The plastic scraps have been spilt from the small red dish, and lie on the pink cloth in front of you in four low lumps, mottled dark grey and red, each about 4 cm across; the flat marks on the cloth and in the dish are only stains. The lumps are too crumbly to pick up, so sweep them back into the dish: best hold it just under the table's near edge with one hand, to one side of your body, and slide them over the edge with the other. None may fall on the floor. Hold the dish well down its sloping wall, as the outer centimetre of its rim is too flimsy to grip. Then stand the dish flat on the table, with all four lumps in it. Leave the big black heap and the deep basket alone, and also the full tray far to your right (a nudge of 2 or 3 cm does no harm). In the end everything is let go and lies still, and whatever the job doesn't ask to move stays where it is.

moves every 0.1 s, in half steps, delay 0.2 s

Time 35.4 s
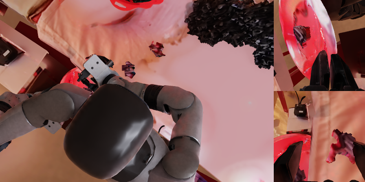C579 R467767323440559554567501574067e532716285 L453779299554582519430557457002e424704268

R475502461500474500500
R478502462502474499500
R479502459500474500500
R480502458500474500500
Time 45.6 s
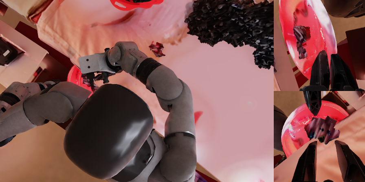C579 R473767315449585488476499597025e524706291 L459782307554582519429557457002e425709273

R474502491495502503500
R476502490495502503500
R470500489496502505500
R464500486
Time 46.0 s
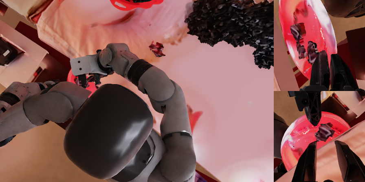C579 R468767314448585488476499597025e519707290 L459782307554582519429557457002e425709273

R469500487
R482496491
R487492492
R494482492
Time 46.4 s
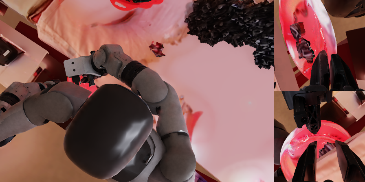C579 R463766313447584488476499597025e516707290 L459782307554582519430557457002e425709273

R500476493
R499470488495498503500
R500474490495500503500
R499476491493500505500
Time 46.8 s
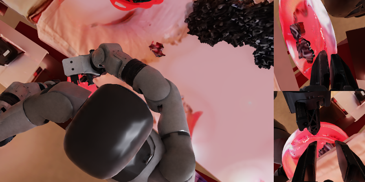C579 R463763313448584488475499597025e518705291 L459782307554582519430557457002e425709273

R497482492493500505500
R498484494495500503500
R500484493
R503484493
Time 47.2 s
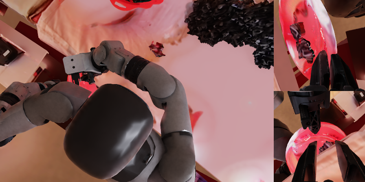C579 R464760313448584487475499597025e520702292 L459782307554582519430557457002e425709273

R500484493495502503500
R498486494496502505500
R498486494
R498488494
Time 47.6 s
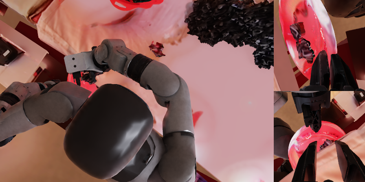C579 R465757313448584487475499597025e522701293 L459782307554582519430557457002e425709273

R498488494
R499490496
R499490496
R499490496
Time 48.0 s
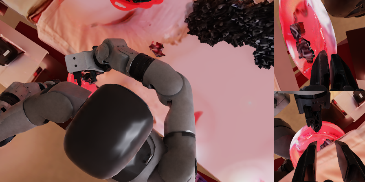C579 R466756313447584487475499597025e523700293 L459782307554582519430557457002e425709273

R498490497
R498490497
R499490496
R499490496
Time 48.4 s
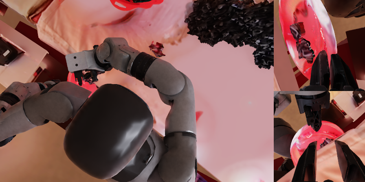C579 R467754313447584487475499597025e524699294 L459782307554582519430557457002e425709273

R499490496
R498488497
R499488496
R498492494
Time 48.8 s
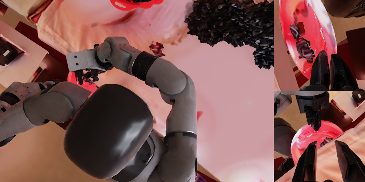C579 R467753313447584487475499597025e525698294 L459782307554582519430557457002e425709273

R497494495
R495496496
R496496498
R497498495
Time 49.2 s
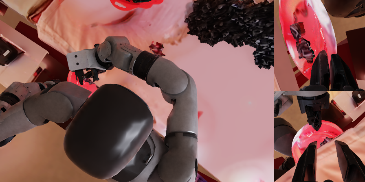C579 R467752313447584487475499597025e526698294 L459782307554582519430557457002e425709273

R495498496
R498498497
hold
hold
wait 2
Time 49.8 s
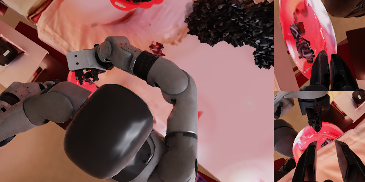C579 R467752313446583486475500597025e526697294 L459782307554582519430557457002e425709273

hold
R513508505504498492500e498498501
R548528520516490474500e502490503
R600552542535480449500e508482504
R653562566549470427500e513474505
R690552580554462414500e518468505
R703528585553458407500e517464503
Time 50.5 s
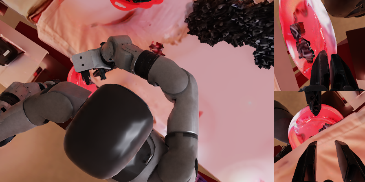C579 R477757317462592493469494595025e527695294 L459782307554582519430557457002e425709273

R697502580545458410500e516466501
R669484568534464423500e513472501
R618482547523476445500e510480500
R564488526513486469500e503490501
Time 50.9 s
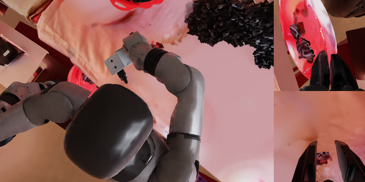C579 R509762330510598518444491582025e529690295 L459782307554582519430557457002e425709273

R532492514507494485500
R519492514504498492500
R516492513504498492500
R516492513505498494500
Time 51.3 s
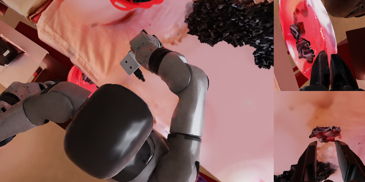C579 R519761333523594524436495577025e530688295 L459782307554582519430557457002e425709273

R512494511505498494500
R510496508
R507496507
R502498503
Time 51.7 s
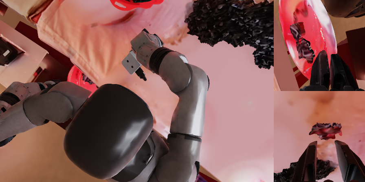C579 R520760334524594526435496576025e531688295 L459782307554582519430557457002e425709273

hold
hold
hold
R507504507 L498500501
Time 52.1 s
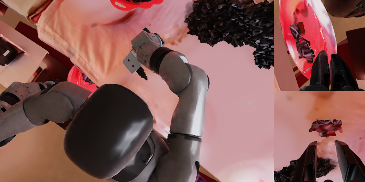C579 R521760335525593527435495576025e531688295 L459782307554582519430557457002e425709273

R516510516500498500500 L499500503
R522514521500496500500 L498500504
R519514521 L499500506
R519514521499496498500 L497500507
R519516521500496500500 L497500507
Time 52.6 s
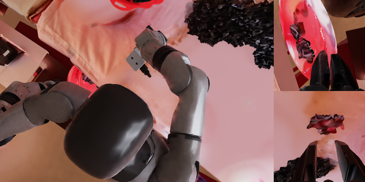C579 R524762337525593527435495575025e531690295 L459782308554582519429557458002e425710273

R520514518 L496500505
R514516510 L497498507
R505520504 L497498507
R493518493497500499500 L497498507
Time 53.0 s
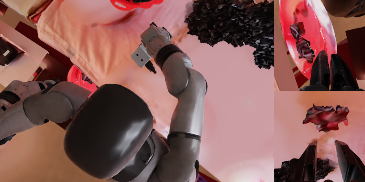C579 R526764340524593528433495574025e531694294 L459782308554582519429556458002e425710274

R483510485497500502500 L497500507
R484504487 L497500507
R479504483495502506500 L497498507
R477502482493506507500 L497498507
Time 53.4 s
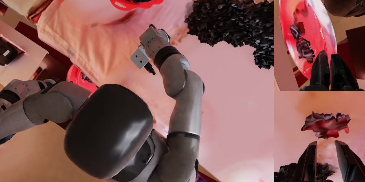C579 R525767340524593528432495573025e529696294 L458782309554582519429557458002e425710274

R470502477490506510500 L497498507
R468502476488506511500 L497500507
R476502480491506508500 L499500506
R474504479492506510500 L499498506
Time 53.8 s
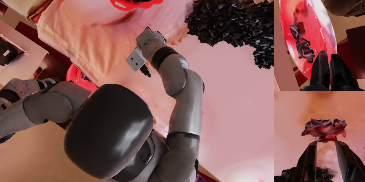C579 R522767337521595524433496575025e529695294 L458782309554582519429556458002e424710275

R471504479491506511500 L497498507
R468502476489506512500 L497498507
R468502476489506512500 L496500505
R474502479491504508500 L498500504
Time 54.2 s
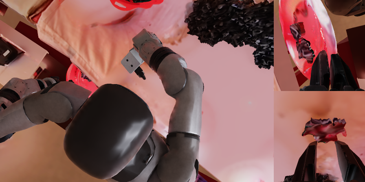C579 R518767334518596520435496576025e529695294 L458782310554582519429557458002e424710275

R475502481491506508500 L499500506
R471502479491506511500 L499500506
R463504475487508514500 L499500506
R465504473487508514500 L498500504
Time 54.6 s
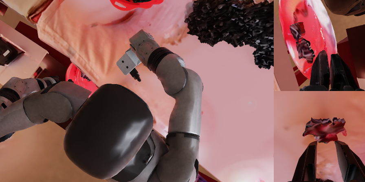C579 R514767331514598515437497578025e529694294 L458782310554582519429557457002e424710275

R475502481491506511500
R474502479491506511500 L498500504
R468504476487508514500 L498500504
R465504473489510515500 L498500504
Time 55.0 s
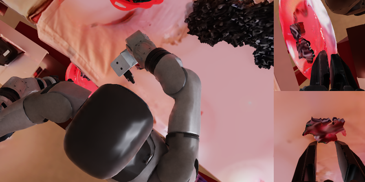C579 R510767329509599510439497579025e528695294 L458782311554582519429557457002e424710276

R462504473487508516500
R470502477489506512500
R471502479489506512500
R467502477489506515500 L499500503
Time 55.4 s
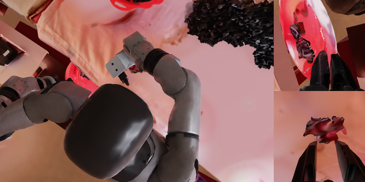C579 R505767326504600505443498582025e528695294 L457782311554582519430557457002e424710276

R462504473487508516500
R461504471487508516500
R468502478489506512500 L498500501
R467500477489506515500
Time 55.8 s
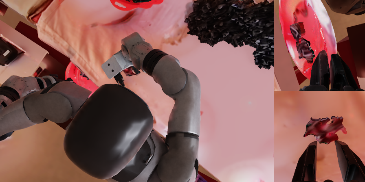C579 R502767323498600501446498584025e528696294 L457782311554582519430557457002e424710276

R464500476489506515500
R460500474488506518500 L499500503
R460500474487506516500
R466500475489504515500
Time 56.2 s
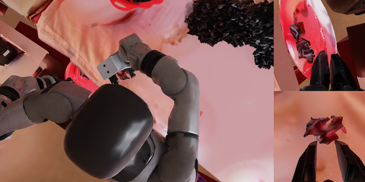C579 R497767320492600497448499586025e527697294 L457782311554582519430557457002e424710276

R465500478489506515500
R464500476488506518500
R460500477486508519500
R457498476488506521500 L498500501
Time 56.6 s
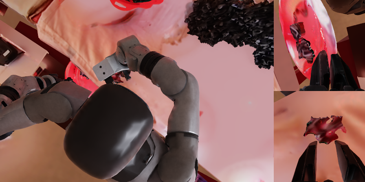C579 R493767317485599492450500587025e527698294 L457782312554582519430557457002e424710276

R467496481491506516500
R464496479491504516500
R462496477490506517500
R457498476488506518500
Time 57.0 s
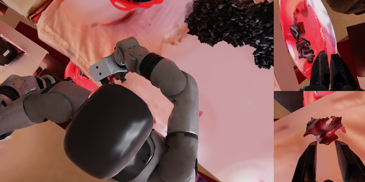C579 R489767315478597489453500588025e527699293 L457782312554582519430557457002e424710277

R456496475489506520500
R465496481491504516500
R464496479490504514500
R461496479490504514500
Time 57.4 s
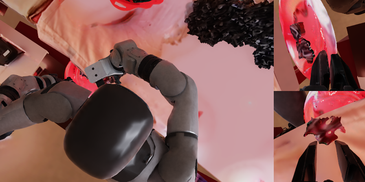C579 R484767313471595486456500590025e527701293 L457782312554582519430557457002e424710277

R455496478491506516500
R454496476491506516500
R465496481494504512500
R464496479492504513500
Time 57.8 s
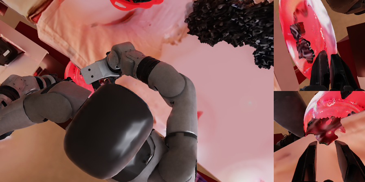C579 R480767311465592485458499591025e526702293 L457782312554582519430557457002e424710277

R458496475492504513500
R452496473490504514500
R455496473490504514500
R465496478492502513500
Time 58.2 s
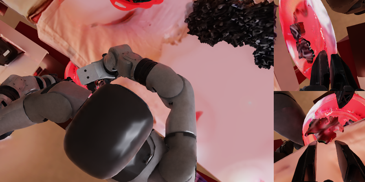C579 R475767310461591484461499592025e525703292 L457782312554582519430557457002e424710277

R471490483492502510500
R473486485492502510500
R479478488494504509500
R488470489494502509500
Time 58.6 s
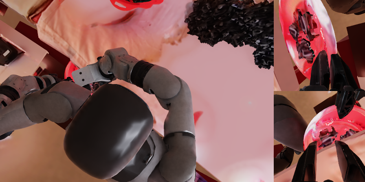C579 R472767308458589483461499592025e524704292 L457782312554582519430557457002e424710277

R488466486493498507500
R493472493495500506500
R492474491495500506500
R494476492495500506500
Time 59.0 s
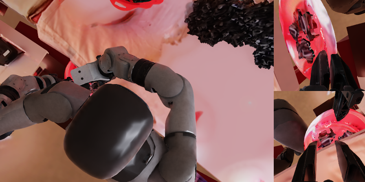C579 R471764308457588483462499592025e525702293 L457782312554582519430557457002e424710277

R494476492495500506500
R494478492495500506500
R493480490493500507500
R493482490493500507500
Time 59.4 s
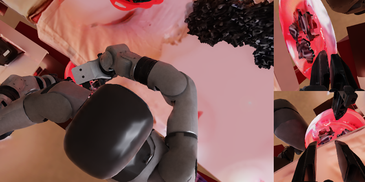C579 R472761308457589483462499592025e526700293 L457782312554582519430557457002e424710277

R492482491495500506500
R492482491495500506500
R492482491495500506500
R493484493495500506500
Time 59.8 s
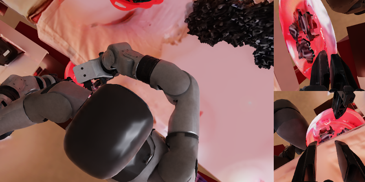C579 R473759308456588483462499592025e528699294 L457782312554582519430557457002e424710277

R492484491496500505500
R490484492495500506500
R490484492495502506500
R491484494496502508500
